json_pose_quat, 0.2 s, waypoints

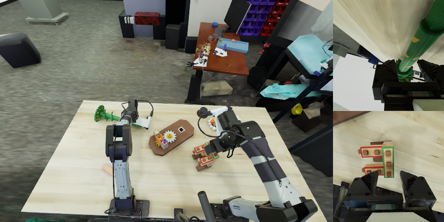R 242 -177 195, 18 6 -98, 36 -93 0, 57. L 516 397 43, 37 58 -73, -93 23 -28, 57. Camera -58 76 865, 63 1 -78, 4 -100 2
{"right": {"position": [0.242, -0.177, 0.195], "rotation": [0.015, -0.979, -0.182, -0.095], "gripper": 0.057}, "left": {"position": [0.516, 0.397, 0.043], "rotation": [0.354, -0.611, 0.700, 0.107], "gripper": 0.057}}

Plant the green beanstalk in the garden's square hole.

{"right": {"position": [0.243, -0.176, 0.203], "rotation": [0.017, -0.977, -0.182, -0.108], "gripper": 0.058}, "left": {"position": [0.513, 0.399, 0.036], "rotation": [0.348, -0.612, 0.702, 0.108], "gripper": 0.058}}
